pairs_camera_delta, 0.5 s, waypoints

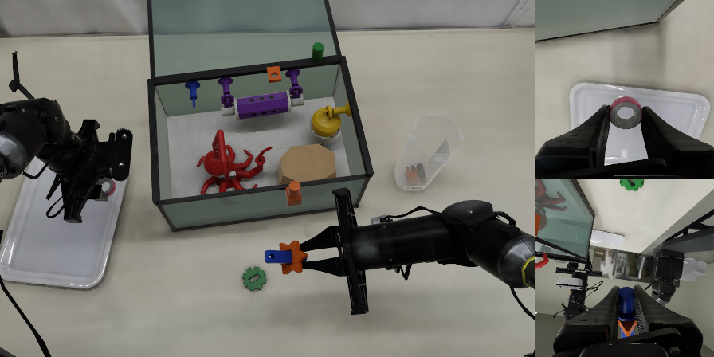R 48 108 674, -90 20 38, 10 96 -24, 14. L -277 11 813, 7 35 93, -4 94 -35, 33. Camera 852, -1 -40 -92

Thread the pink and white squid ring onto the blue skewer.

R: position x=+0 y=+0 z=+0 rotation rx=-0.1 ry=+0.0 rz=+0.0 grip=-14 | L: position x=+93 y=+31 z=-103 rotation rx=+4.9 ry=+4.6 rz=-12.8 grip=-33
